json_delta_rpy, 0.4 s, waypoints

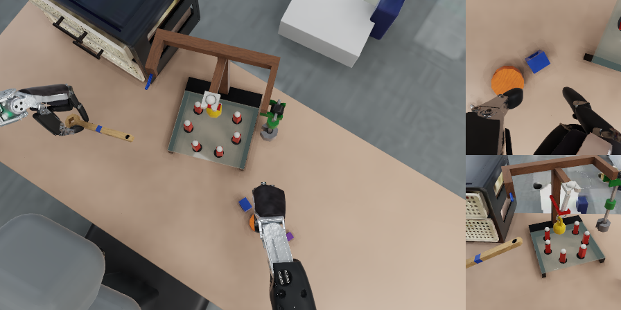R 359 -251 79, 21 15 -97, 86 45 25, 45, tips 22 11 163, 10 67 151, -2 34 79, -16 33 80, -26 24 71. L 362 179 167, -1 -56 -83, 100 0 -2, 12, tips -23 30 159, -10 52 146, 2 34 81, 17 32 80, 27 23 72. Camera 226 -231 1097, 21 8 -97, 39 -92 1

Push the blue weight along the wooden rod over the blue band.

{"right": {"position": {"x": -18.4, "y": 24.3, "z": -20.4}, "rotation": {"roll": -14.9, "pitch": 2.2, "yaw": 18.1}, "grip": 0.40, "thumb": {"thumb_x": 0.0, "thumb_y": -0.1, "thumb_z": 0.0}, "index": {"index_x": 0.0, "index_y": 0.1, "index_z": 0.0}}, "left": {"position": {"x": -5.0, "y": -9.5, "z": 18.2}, "rotation": {"roll": -3.1, "pitch": -0.4, "yaw": 0.1}, "grip": 0.00, "thumb": {"thumb_x": 0.0, "thumb_y": -0.1, "thumb_z": 0.0}}}
